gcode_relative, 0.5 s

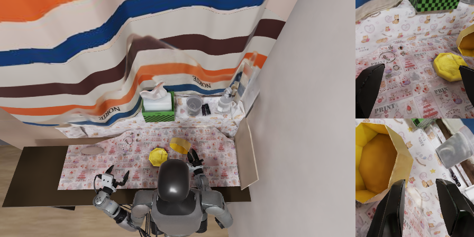R 269 -68 129, 95 32 -6, 23 -56 79, 30. L 153 291 180, 92 -32 -24, -32 -95 5, 82. Camera -96 -8 1186, 48 1 -88, 2 -100 -1

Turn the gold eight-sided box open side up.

T1 G91 G1 X1.6 Y35.1 Z-5.4 A-16.9 B-7.7 C6.6 S29.7
